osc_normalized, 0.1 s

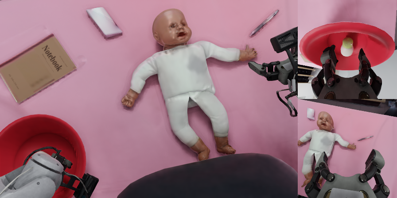R 456 -345 212, 78 21 -59, 27 -96 2, 121. L 245 295 86, 9 12 -99, -81 59 -1, 66. Camera 189 32 1038, 23 -4 -97, -17 -99 0

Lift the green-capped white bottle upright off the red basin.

[0.000, 0.000, 0.000, 0.000, 0.000, 0.000, -1.00, -0.005, -0.001, -0.001, 0.006, -0.005, -0.020, -0.10]
